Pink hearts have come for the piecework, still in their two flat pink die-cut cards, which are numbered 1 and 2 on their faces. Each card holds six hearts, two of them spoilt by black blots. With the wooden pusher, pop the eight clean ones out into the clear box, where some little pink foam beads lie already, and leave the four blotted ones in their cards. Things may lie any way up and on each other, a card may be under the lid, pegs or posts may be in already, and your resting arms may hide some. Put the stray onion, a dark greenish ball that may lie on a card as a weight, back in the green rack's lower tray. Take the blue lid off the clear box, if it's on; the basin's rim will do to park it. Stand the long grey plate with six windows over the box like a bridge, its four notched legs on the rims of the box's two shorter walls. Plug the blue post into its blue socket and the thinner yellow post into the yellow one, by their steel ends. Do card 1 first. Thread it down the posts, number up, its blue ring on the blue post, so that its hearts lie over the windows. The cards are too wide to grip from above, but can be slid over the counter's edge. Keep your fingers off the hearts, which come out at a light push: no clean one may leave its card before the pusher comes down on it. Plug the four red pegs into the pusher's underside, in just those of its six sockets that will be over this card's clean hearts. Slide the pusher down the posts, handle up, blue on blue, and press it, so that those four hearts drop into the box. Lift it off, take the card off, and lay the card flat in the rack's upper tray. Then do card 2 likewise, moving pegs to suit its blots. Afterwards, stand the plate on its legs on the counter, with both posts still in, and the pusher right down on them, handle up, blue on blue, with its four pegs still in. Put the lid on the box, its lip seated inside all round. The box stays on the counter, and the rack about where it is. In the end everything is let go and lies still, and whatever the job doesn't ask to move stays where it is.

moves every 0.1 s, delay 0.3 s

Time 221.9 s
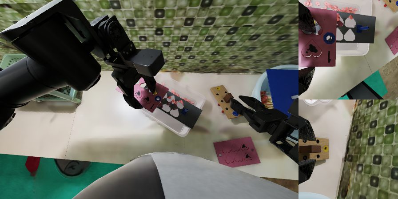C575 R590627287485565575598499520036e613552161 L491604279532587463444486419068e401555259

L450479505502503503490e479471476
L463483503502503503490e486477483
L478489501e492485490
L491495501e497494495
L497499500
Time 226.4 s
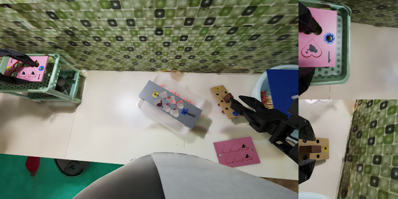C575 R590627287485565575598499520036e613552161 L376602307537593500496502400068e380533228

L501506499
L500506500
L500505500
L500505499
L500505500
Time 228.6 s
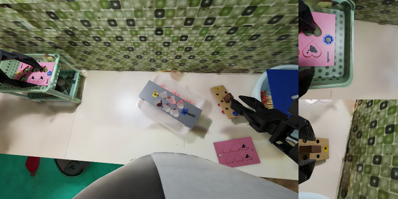C575 R590627287485565575598499520036e613552161 L375605305536593498496499400075e380531229

hold
hold
hold
hold
hold
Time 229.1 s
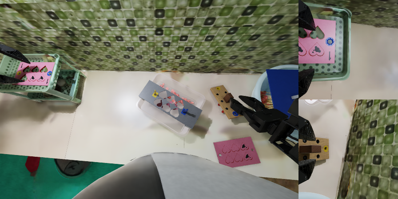C575 R590627287485565575598499520036e613550159 L374597307537593500496502400075e380532228

hold
R498499494499501500500e499496496
R493495480497503498500e497485488
R487489464494505495500e495472481
R483483456492506495500e494463479
R483481459493505495500e494464482
R489485472495503496500e496474488
R494494487e498488495
R499498498
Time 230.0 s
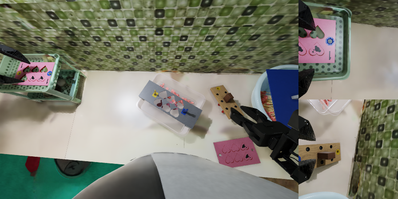C575 R585621271497572569599493512036e611541154 L374597307537593500496501400075e380532228

hold
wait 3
R498510488496500500500e499497499
R492534453485501501500e498492497
R484555411472500501500e497485495
R478557385465499501500e497483494
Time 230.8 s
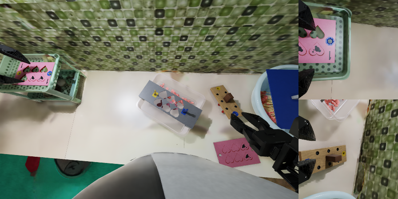C575 R583621267499575566599492511036e610535151 L374597307537593500496501400075e380532228

R477540389468498502500e498484496
R483521422478497502500e499488497
R493508465490498501500e500495499
R498502492
R500501498
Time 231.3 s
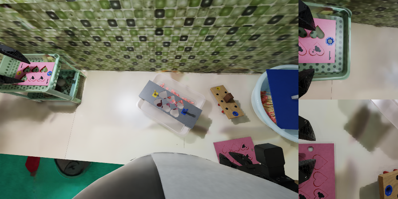C575 R575642220497597523599499516036e609529149 L374597307537593500496501400075e380532228

hold
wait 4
R499501500500500500479
R499502501500500500479
R500503502500500500484
R500503503500500500494
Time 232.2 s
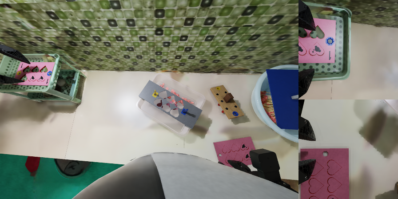C575 R575643218497598521599500516031e609529149 L374597307537593500496501400075e380532228

R500502503e507502505
R500502503e509501506
R500503502
R500502503
R500502503
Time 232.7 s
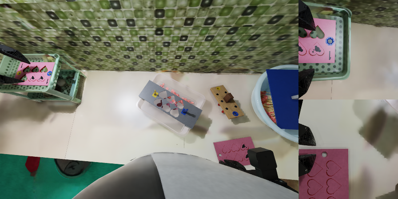C575 R575644218497598520599500516015e610531150 L374597307537593500496501400075e380532228

R501502503
R500503503e507501505
R500503503e508501506
R500502502
R500502502
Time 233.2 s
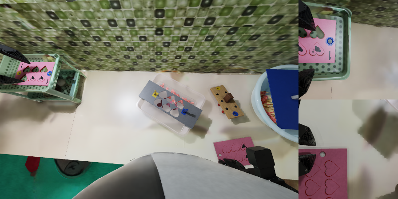C575 R575646219497598520599500516015e612532151 L374597307537593500496501400075e380532228

R499502503
R500503503
R500503503e507502506
R500502503e508501506
R500502503
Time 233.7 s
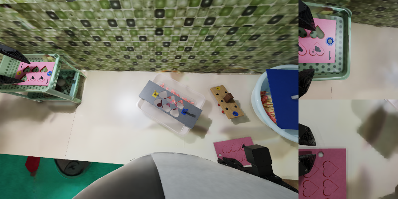C575 R574647220497598520599500516015e614534153 L374597307537593500496501400075e380532228

R500502503
R500503502
R499503502
R500502503
R500502503e506501506
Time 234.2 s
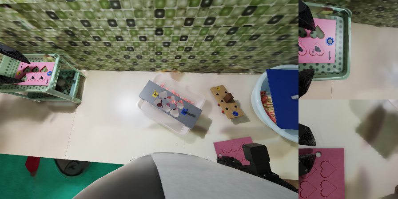C575 R574648221496598520599500516015e616535155 L374597307537593500496501400075e380532228

R500502503e507501506
R500503502
R500503503
R500502503
R500502502
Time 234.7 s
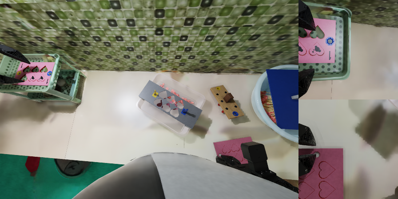C575 R574649222497598520599500516015e617537157 L374597307537593500496501400075e380532228

R500502501
R500502501
R500502502e506500505
R500502502e507499506
R500502501
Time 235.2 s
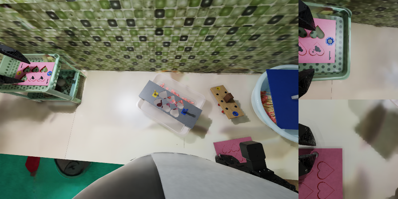C575 R574651222497598520599500516015e617538157 L374597307537593500496501400075e380532228

R500502501
hold
hold
hold
hold
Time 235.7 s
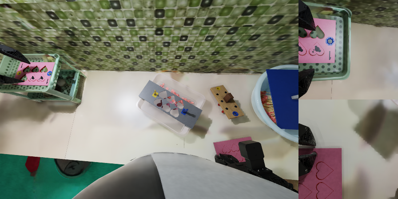C575 R574651223497598520599500516015e619538159 L374597307537593500496501400075e380532228

hold
R500500500
R500499500501500500485
R500499500501500500485
R499500498500500500490
R498500499499500500491
R498500499499500500491
hold
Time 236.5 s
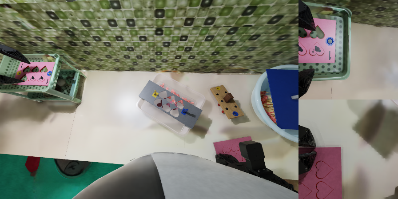C575 R575651223497598521599500516010e619538159 L374597307537593500496501400075e380532228

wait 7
R499498499
R499496499
R504496496500498501491
R509496495501496501491
R509498495500496499491
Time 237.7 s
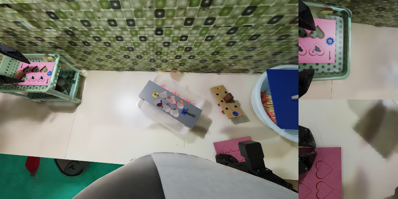C575 R575651222497598520599499516010e619537159 L374597307537593500496501400075e380532228

R509499494499496499491
R511499495500495500491e513482509
R514499493500494500491e513478510
R513500491499494500491
R513500491500495500491
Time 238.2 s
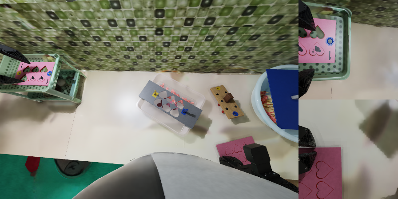C575 R579650221495598521597500523010e623530161 L374597307537593500496501400075e380532228

R514500491500495499491
R513500489499495499491
R511499492500495500492
R508499495500497500492
R507500494499497499492
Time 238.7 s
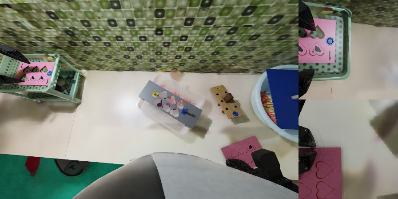C575 R585650217493598520594500533009e626522164 L374597307537593500496501400075e380532228

R507500495500497500492
R508500494500497500492
R509500493499497500492
R508499494500497500492
R508499495
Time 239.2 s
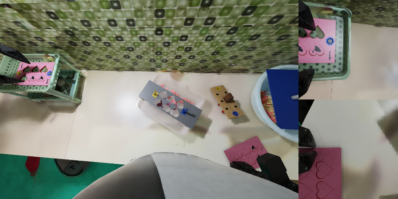C575 R589650214492598520592500539009e627517165 L374597307537593500496501400075e380532228

R505500495499499499492e503494505
R504500496499498500492e504495505
R504500497
R505500497500499500492
R505499497500499499492
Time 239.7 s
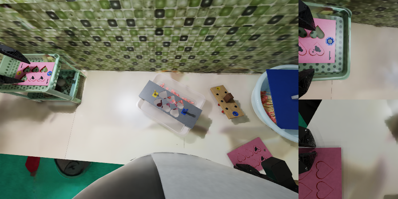C575 R591650212491598519590500543009e628514166 L374597307537593500496501400075e380532228

R504499497
R503499498500499500493
R503500498
R504500498500499500493
R503500498
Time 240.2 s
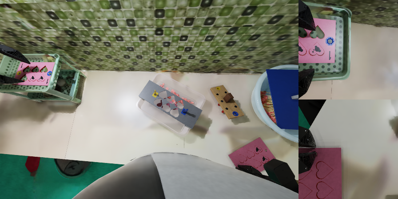C575 R593650211491598519589500545008e628512166 L374597307537593500496501400075e380532228

R503499498500499500493
R503499498
R504500498500499500493
R504500498
R504499498500499499493
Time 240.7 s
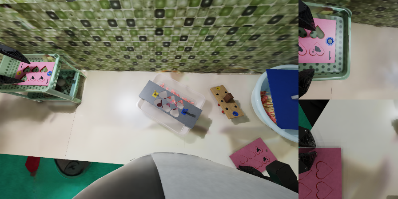C575 R594650210490598519589500546008e628511167 L374597307537593500496501400075e380532228

R503499498
R503499498500499500493
R502499500
hold
hold
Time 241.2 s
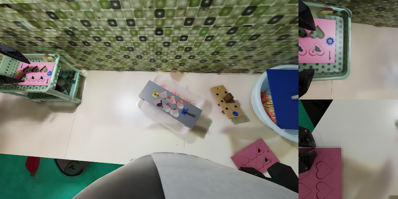C575 R595650209490598518588500548008e628510167 L374597307537593500496501400075e380532228

hold
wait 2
R500500500500500500514
R499500500500500500505
hold
hold
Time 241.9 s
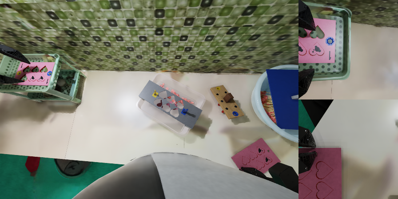C575 R596650209490598518588500548009e628509167 L374597307537593500496501400075e380532228

hold
hold
R499487500
R500473500
R501480500
R502494500
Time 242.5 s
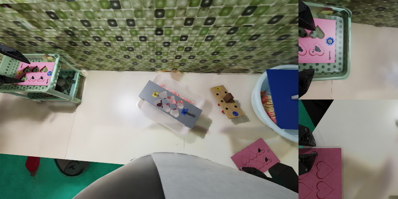C575 R596648209490598518588500548013e628508166 L374597307537593500496501400075e380532228

hold
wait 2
R500480500503504504509
R500460500506509508509
R505472495503507504507
R505492495
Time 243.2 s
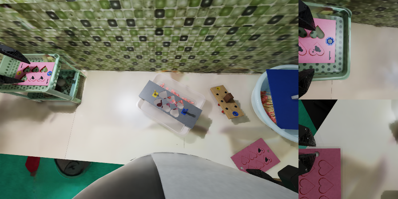C575 R595640210487597521588502547014e623500164 L374597307537593500496501400075e380532228

hold
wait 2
R500501498e499500499
R501504492498504502500e498503497
R502509483496508505500e496506493
R503513476494512508500e493510489
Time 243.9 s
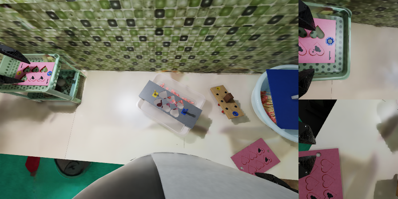C575 R596633209485596525591504541021e616491160 L374597307537593500496501400075e380532228

R502516471493516510500e491514485
R499518470494520513500e489518483
R494519471495524516500e487522482
R491519474496527518500e485526481
R487517481499529520500e484530481
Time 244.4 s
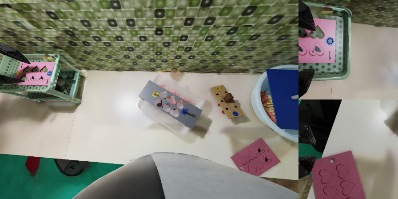C575 R595639197473594520596524517021e612497155 L374597307537593500496501400075e380532228

R485515490502531522500e482534482
R485514498505533523500e481538483
R489512506509535522500e480541485
R493510511512535522500e479544488
R498509512514535521500e479546492
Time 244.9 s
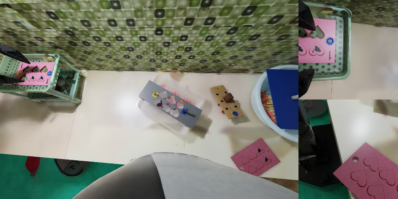C575 R588646189453579541574560469021e604512146 L374597307537593500496501400075e380532228

R505509514515535518500e479547496
R510509511516534515500e479548500
R513508508517532512500e479548504
R514509502517530510500e479547507
R514509498516528507500e480546511
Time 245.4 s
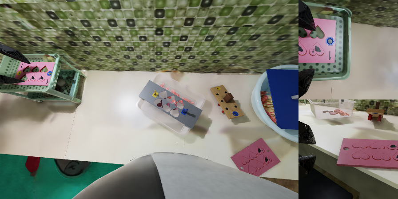C575 R590648197472545585521589459021e593534143 L374597307537593500496501400075e380532228

R512510495514525504500e481543513
R509509492512522502500e482539515
R507508491511519500500e484535517
R504506491509516498500e485532517
R501505493507513497500e487527516
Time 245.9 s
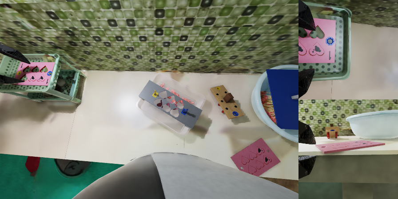C575 R598650195516517597496599484021e584555147 L374597307537593500496501400075e380532228

R499503494506510497500e489522515
R498502496505507498500e492518513
R499502498503505498500e494513510
R499502499501503499500e496507506
R498501500e498503503
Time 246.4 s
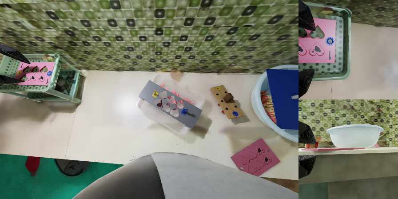C575 R601651190538502592499600499021e578567154 L374597307537593500496501400075e380532228

hold
hold
hold
hold
hold
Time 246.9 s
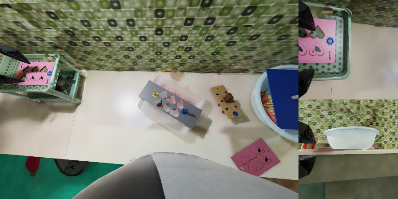C575 R600651190541501591500600500021e576569156 L374597307537593500496501400075e380532228

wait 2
R502500504
R504500507
R505500508
R505500507
R504500506
R504500505
R504500505
R504500505
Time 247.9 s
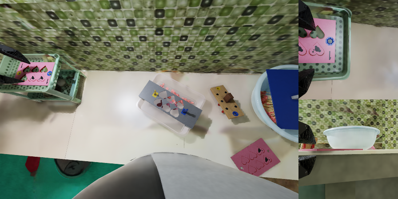C575 R601651194541500591499600500021e577568155 L374597307537593500496501400075e380532228

R504500504
R503500503
R503500503
R503500503
R503500503
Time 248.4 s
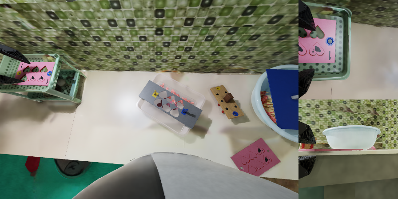C575 R602651196541500591500600500021e578567154 L374597307537593500496501400075e380532228

R503500503
R503500502
R503501502
R503501503
R503500503
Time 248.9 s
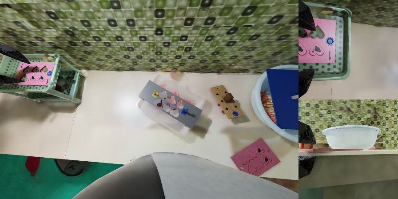C575 R603651197541500591499600500021e579567154 L374597307537593500496501400075e380532228

R503500503
R503500502
R503500503
R503500502
R502501501500500500479
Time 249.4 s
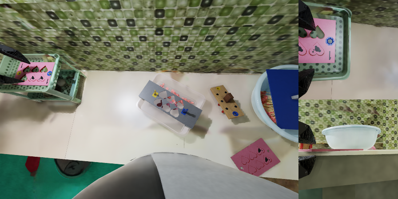C575 R604651199541500591499600500021e579567154 L374597307537593500496501400075e380532228

R502501500500500500479
R502501500500500500486
hold
hold
hold
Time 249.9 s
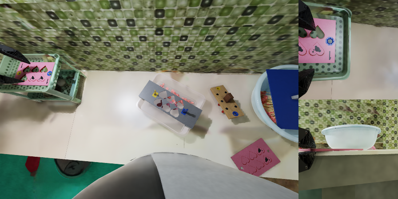C575 R604651199541500591499600500005e580563152 L374597307537593500496501400075e380532228

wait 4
R500475500
R500451500
R499438496
R499438497
R495447507499499495496
R492456514498499491496
R492472516499500492496
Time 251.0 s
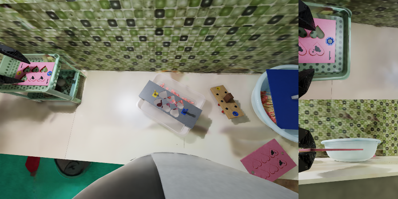C575 R604630200541500591499600500005e582547143 L374597307537593500496501400075e380532228

R493486513499500494496e503494499
R494492512499500494496e506500501
R492492513500499495496
R492492514500499495496
R493493514499500494496
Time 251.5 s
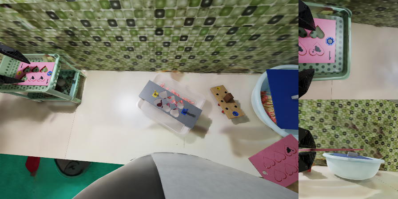C575 R602618206540498592514599496005e582535139 L374597307537593500496501400075e380532228

R495495508500500496496
R494494508500500497496e507503502
R494493511499499495496e509504502
R491492515500498495496
R492493514500499494496
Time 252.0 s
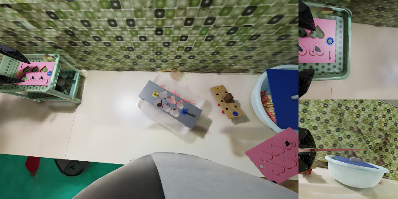C575 R600615211539496592524597494005e581536139 L374597307537593500496501400075e380532228

R493492513500500494496
R493492513499500494496e504505502
R495495508500500497496e509505503
R493495510500499497496
R493493512499499495496
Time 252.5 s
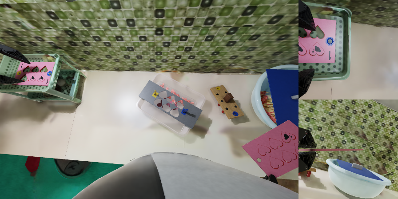C575 R597612217537494593535593492005e582537140 L374597307537593500496501400075e380532228

R493492513500500495496
R493492513500500494496
R493492513499500494496e505509503
R493492513499500494496e507509504
R493495510
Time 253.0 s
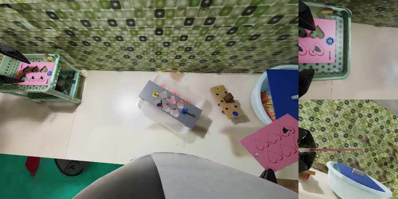C575 R594609222535492593543590491005e584539141 L374597307537593500496501400075e380532228

R494495509500499497496
R494494511499499495496
R493492513500499494496
R493492513500499494496
R493493513499500494496
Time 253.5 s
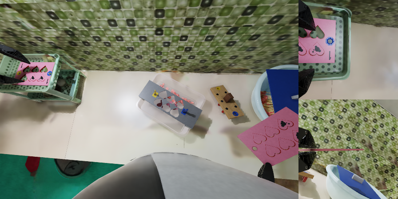C575 R591607227534491594552585489005e585543142 L374597307537593500496501400075e380532228

R493493512499500494496
R493493512499499494496
R493494512499499493496
R493493512499499492496e484501497
R493493512499499492496e480499496
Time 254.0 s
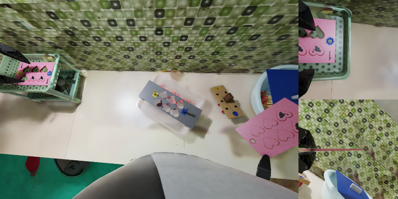C575 R589603234532489594561578488005e584546143 L374597307537593500496501400075e380532228

R497494509498500492496
R496494510498500491496
R495494511499500490496
R495494511499500490496
R496494512499499490496
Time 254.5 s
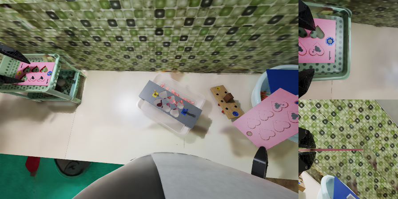C575 R585600240528488595572568487005e578547142 L374597307537593500496501400075e380532228

R496494511499499489496
R496494511499499487496
R496494511500499487496e497508503
R497494512500498484496e500510504
R495495513500497481496
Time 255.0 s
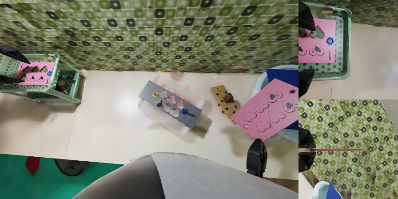C575 R581597246523485596585552488005e572549143 L374597307537593500496501400075e380532228

R497496511499498480496
R498497510499498481496e495507503
R499496510499498480496e500507504
R497496511500497480496
R498497509500498481496
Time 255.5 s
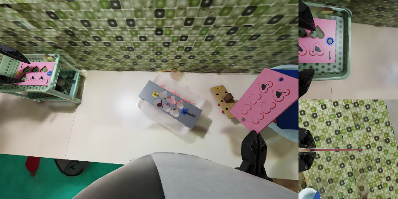C575 R579596252513480597597522492005e567553144 L374597307537593500496501400075e380532228

R498497509500498481496
R498497508499498480496e506502501
R497497508500498480496e508500500
R495496507500497480496
R496497507500497480496
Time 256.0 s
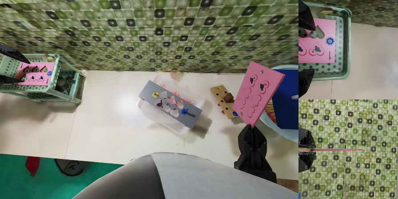C575 R576595257500480598599486497005e566555145 L374597307537593500496501400075e380532228

R497496507501498480496e505499500
R496497506502499480496e507500500
R494497505503499481496
R494498504503499481496
R495498504504499481496e505499499
